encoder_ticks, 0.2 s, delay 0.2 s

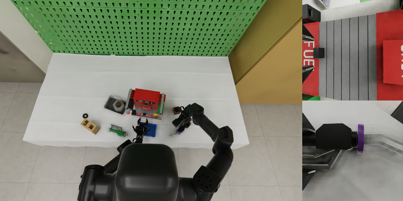R joints -56 -42 86 -69 19 -12 74, 433 -283 16, -18 -9 -98, 73 65 -19, 56. L joints 7 23 -45 -103 20 4 40, 432 50 87, 96 -11 -26, -11 -99 0, 41. Camera 70 -6 1249, 42 0 -91, 5 -100 2
1413,1566,3026,1263,2267,1914,2888,56,2128,2306,1539,876,2271,2098,2505,41

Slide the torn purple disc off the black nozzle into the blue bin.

1403,1544,3019,1217,2255,1930,2919,15,2128,2306,1539,876,2271,2098,2505,42
